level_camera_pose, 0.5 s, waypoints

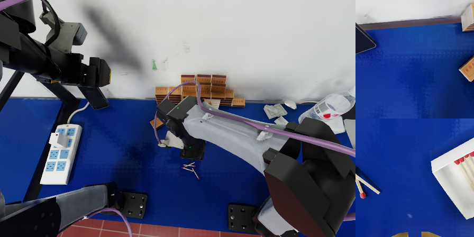R 32 578 162, 15 99 -5, 22 2 98, 3. L -246 325 286, 7 88 46, 99 0 -13, 93. Camera 628, -5 89 45, 100 5 0
R508644291515599495522502598003 L438581322507588546599500487093

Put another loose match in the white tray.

R505643279490599504578505563002
